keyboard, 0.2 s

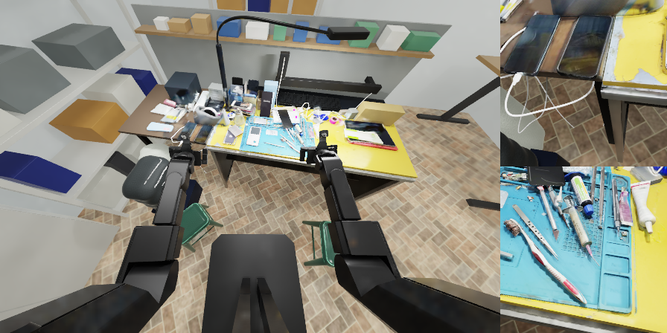R 293 516 391, 9 54 84, 99 -13 -2, 99. L -258 514 381, -12 52 84, 98 17 3, 99. Base. Camera 675, 0 87 50, 100 0 0

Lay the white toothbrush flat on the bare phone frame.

B 6 -3 1.2
